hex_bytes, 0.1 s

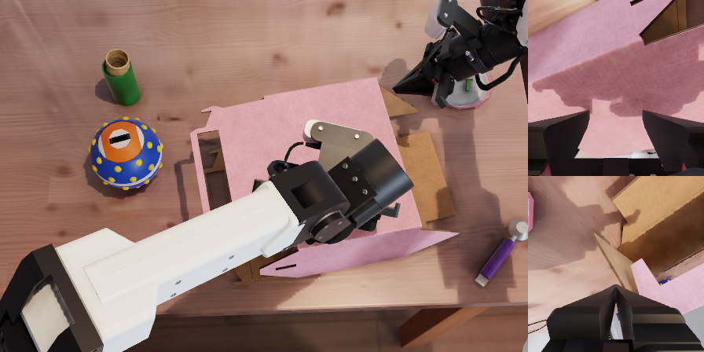R 206 805 480, -70 72 -3, -32 -36 -88, 0. L 79 747 294, 8 87 49, -98 -3 21, 60. Camera 885, 0 92 39, 100 0 0

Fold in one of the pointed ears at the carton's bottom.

8197E481B800800800FFF800800800800800800509
